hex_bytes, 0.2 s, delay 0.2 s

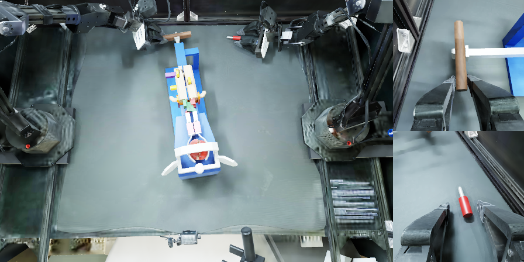R 158 798 555, -88 40 27, 29 1 96, 35. L -108 761 528, 76 64 11, 20 -7 -98, 13. Camera 812, 1 97 25, 100 -1 0

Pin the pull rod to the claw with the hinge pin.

8008008008008008006CC7FC800803800800800FFF
